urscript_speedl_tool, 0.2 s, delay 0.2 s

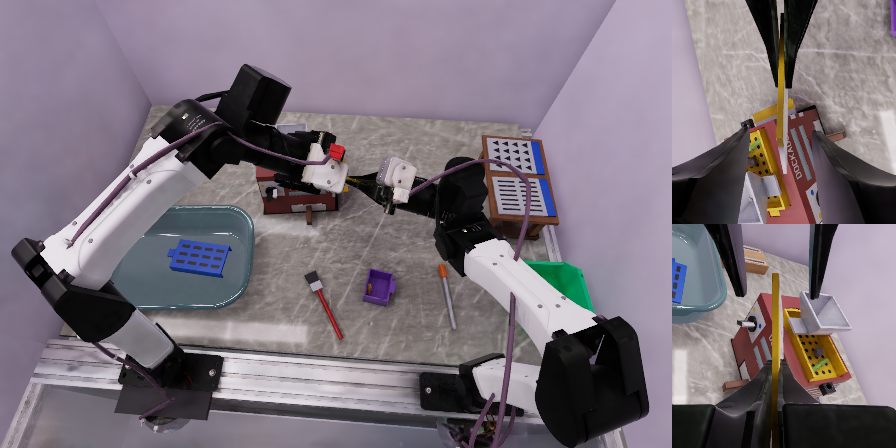R 34 565 412, -95 0 32, 28 -50 82, 4. L -16 529 408, 76 63 15, -28 52 -81, 42. Camera 849, 1 87 50, 100 -1 0

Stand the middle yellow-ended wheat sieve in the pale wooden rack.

speedl(in_tool([0.000, 0.000, 0.000, 0.00, 0.00, 0.00]), a=5) # right
rq_move(255) # right
speedl(in_tool([-0.001, 0.001, 0.002, 0.00, 0.00, 0.00]), a=5) # left
rq_move(129) # left
